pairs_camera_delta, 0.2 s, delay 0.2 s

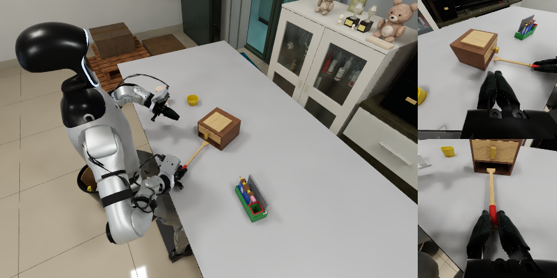R -97 112 838, 49 -28 83, 84 41 -36, 12. L -128 -88 896, 87 48 14, -30 71 -64, 0. Camera 719, 0 -67 -74

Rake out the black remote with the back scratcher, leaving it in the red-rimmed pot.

R: position x=+22 y=-16 z=+15 rotation rx=+0.1 ry=-0.2 rz=+0.3 grip=-12 | L: rotation rx=+0.0 ry=+0.1 rz=+0.0
